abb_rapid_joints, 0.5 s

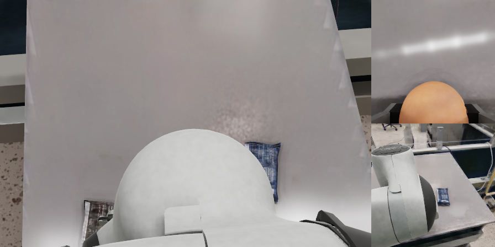R joints 5 16 3 -162 -9 177 62, 338 66 40, -1 0 -100, 1 -100 0, 55. Camera 156 31 908, 41 4 -91, 9 -100 0
MoveAbsJ [5.5,15.7,2.9,-162.4,-9.0,177.3,61.6], vmax, fine, tool0;
g_MoveTo 55.5;

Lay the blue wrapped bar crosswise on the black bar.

MoveAbsJ [8.2,17.6,0.7,-162.2,-9.7,179.9,63.3], vmax, fine, tool0;
g_MoveTo 77.9;
